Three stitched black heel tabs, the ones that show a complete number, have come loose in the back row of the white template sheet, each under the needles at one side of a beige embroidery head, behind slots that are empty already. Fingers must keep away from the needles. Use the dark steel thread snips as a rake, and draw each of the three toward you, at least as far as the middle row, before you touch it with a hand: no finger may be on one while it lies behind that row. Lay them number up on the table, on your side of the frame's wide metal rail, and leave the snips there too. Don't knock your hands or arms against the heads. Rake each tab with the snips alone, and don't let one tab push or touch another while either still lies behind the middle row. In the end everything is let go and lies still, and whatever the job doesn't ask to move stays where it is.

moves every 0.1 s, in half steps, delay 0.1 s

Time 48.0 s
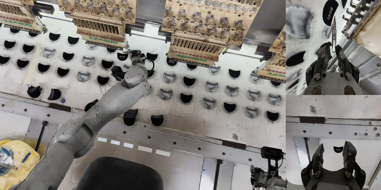C574 R618780251508591541599499483063e599660178 L493785382497562579462426556013e440735276

L497504497
L497504497
L497504497
L498504499
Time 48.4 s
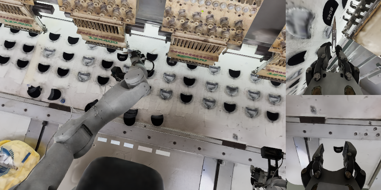C574 R618780251508591541599499483063e599660178 L493785381497562579462426556013e439736276

L498504499
L498504499
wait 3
L495502489498494499490
L492502477497490497490
L495502474499492496490
L498502476
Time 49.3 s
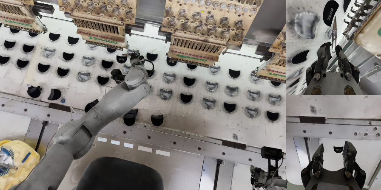C574 R618780251508591541599499483063e599660178 L492785378494563578459427555013e438737275

L497502482500496500490
L498502484
L500502485
L500500485
